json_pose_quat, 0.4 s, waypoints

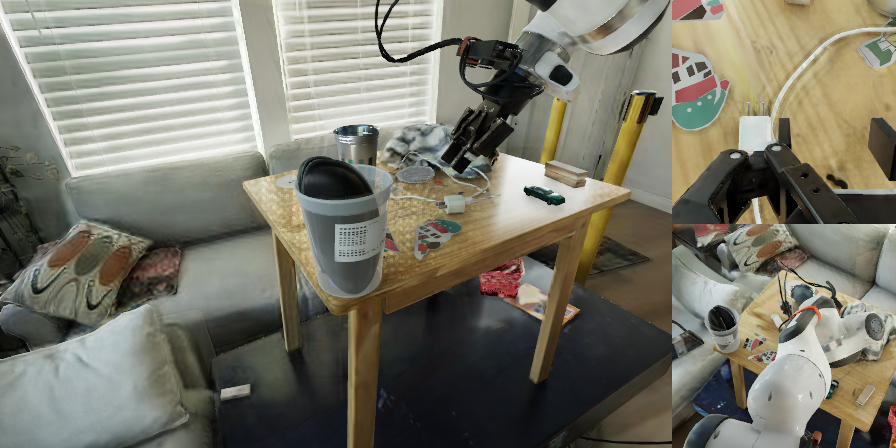R 505 61 71, 33 49 -80, 81 -59 -3, 54. Camera 163 590 284, 70 -53 -48, -63 -78 -7
{"arm": {"position": [0.505, 0.061, 0.071], "rotation": [0.152, -0.849, -0.426, -0.273], "gripper": 0.054}}

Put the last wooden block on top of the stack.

{"arm": {"position": [0.544, 0.131, 0.076], "rotation": [0.111, -0.882, -0.396, -0.228], "gripper": 0.048}}
